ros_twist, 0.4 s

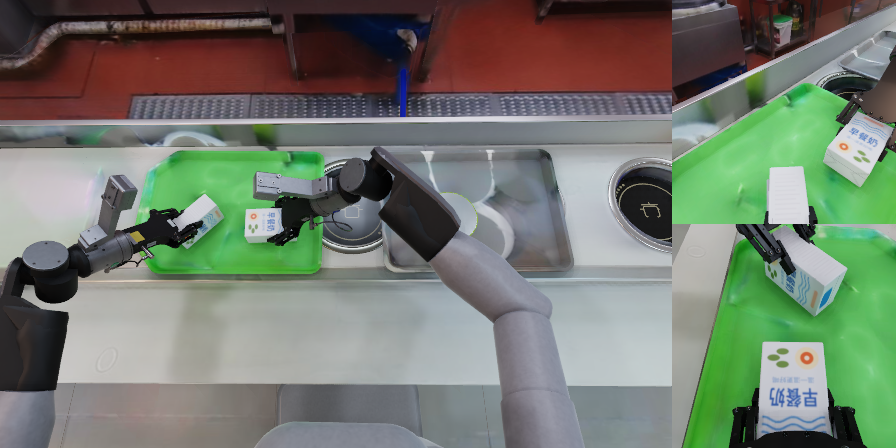R 484 148 150, 0 71 -71, 100 1 1, 59. L 488 317 178, 57 -59 -57, -71 -70 0, 34. Camera 140 9 949, 39 1 -92, -2 -100 -2

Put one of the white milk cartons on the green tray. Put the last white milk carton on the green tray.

right_twist: {linear: {x: 0.000, y: -0.001, z: -0.003}, angular: {x: 0.00, y: 0.00, z: 0.00}}
right_gripper: {position: 0.070}
left_twist: {linear: {x: 0.000, y: -0.001, z: -0.004}, angular: {x: 0.00, y: 0.00, z: 0.00}}
left_gripper: {position: 0.056}
